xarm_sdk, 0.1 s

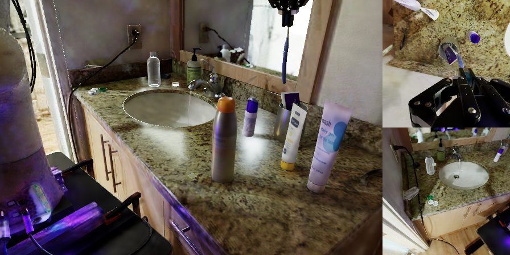R 578 -284 335, 12 -7 -99, 2 100 -7, 11. Camera -90 -575 377, 66 60 -44, 68 -74 1
arm.set_servo_cartesian([578.1, -284.1, 334.7, -176.2, 7.1, 179.5])
arm.set_gripper_position(103)

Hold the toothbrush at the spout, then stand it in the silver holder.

arm.set_servo_cartesian([577.7, -308.0, 317.2, -176.4, 6.0, 180.9])
arm.set_gripper_position(3)
